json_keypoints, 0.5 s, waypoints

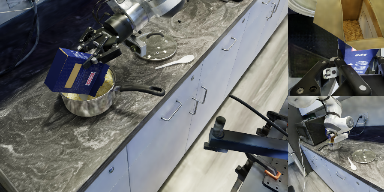R 702 240 179, 21 94 -28, -97 22 3, 44. Camera 226 634 699, 38 -55 -75, -83 -56 0
{"arm": {"points": [676.6, 127.3, 212.7, 732.5, 232.5, 177.8, 670.5, 246.8, 179.5]}}

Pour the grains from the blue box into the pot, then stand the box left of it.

{"arm": {"points": [685.7, 128.2, 242.3, 722.9, 239.5, 214.7, 699.5, 244.8, 214.7]}}
